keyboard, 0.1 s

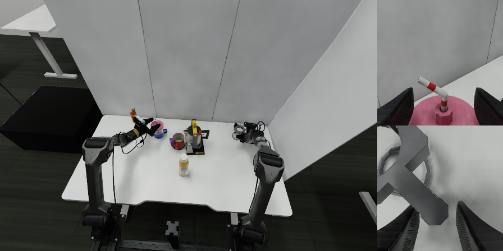R 394 891 622, 9 87 48, 98 0 -18, 35. L -179 800 672, 69 13 71, 72 0 -69, 60. Camera 938, 3 77 63, 100 -3 0

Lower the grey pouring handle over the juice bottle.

R> f3 w1 x1
